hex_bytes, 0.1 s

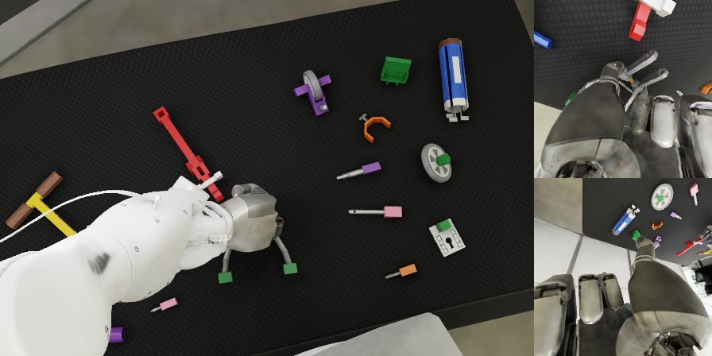R 476 628 355, -6 96 26, -10 26 -96, 94, tips -57 -45 198, -59 -158 197, -20 -77 100, 0 -78 94, 18 -84 82. L -34 886 166, -7 91 41, 99 0 16, 56, tips -49 65 197, -50 135 198, -22 77 101, -3 78 96, 16 84 85. Camera 940, 0 97 26, 100 0 0

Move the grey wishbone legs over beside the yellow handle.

8008008008008008000008008008008008008008008008008008008008008008009137A978A8318047B8DD5800800800800800800800800800800800800800800800
